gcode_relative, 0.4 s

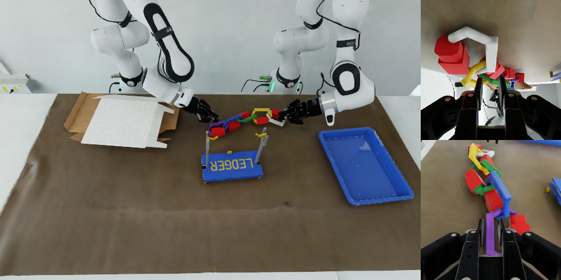R 343 10 55, 6 79 -61, 99 3 14, 24. L 339 296 63, -12 -84 -54, 98 -17 4, 23. Camera 1041 -46 876, -58 3 -82, 2 100 2

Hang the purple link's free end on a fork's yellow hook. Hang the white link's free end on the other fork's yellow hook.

T1 G91 G1 X0.1 Y-0.6 Z-0.4 A0.0 B0.0 C0.0 S23.6
T2 G91 G1 X0.1 Y0.2 Z0.0 A0.0 B0.0 C0.0 S24.1
